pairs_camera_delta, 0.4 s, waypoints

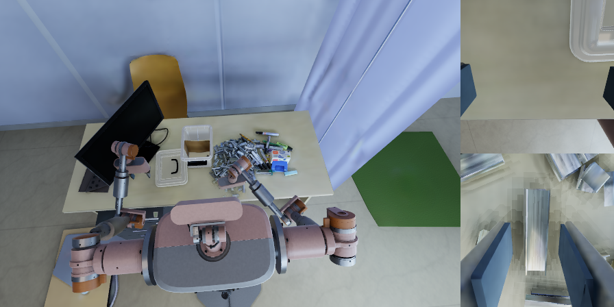R 8 183 1317, -1 34 94, 97 -21 9, 28. L -475 119 1260, 3 51 86, 100 -6 0, 78. Camera 1261, -2 -50 -87

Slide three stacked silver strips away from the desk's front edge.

R: position x=+1 y=+7 z=+14 rotation rx=+0.6 ry=+0.1 rz=+0.4 grip=-1 | L: position x=+0 y=+0 z=+0
